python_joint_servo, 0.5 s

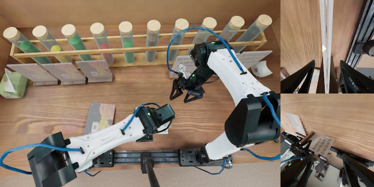R joints 8 106 82 -90 -28 -1, 237 -140 161, -41 43 -81, -6 -90 -44, 71. L joints -64 92 61 -60 -1 24, 121 13 99, 1 2 -100, -100 -4 -1, 60. Camera 62 27 786, 31 -1 -95, -2 -100 0
right.servo_j([0.142, 1.842, 1.431, -1.577, -0.493, -0.019])
right.gripper.move(0.071)
left.servo_j([-1.125, 1.606, 1.065, -1.050, -0.018, 0.427])
left.gripper.move(0.060)

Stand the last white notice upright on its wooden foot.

right.servo_j([0.102, 1.840, 1.392, -1.598, -0.575, 0.240])
right.gripper.move(0.072)
left.servo_j([-1.117, 1.602, 1.058, -1.045, -0.012, 0.435])
left.gripper.move(0.017)
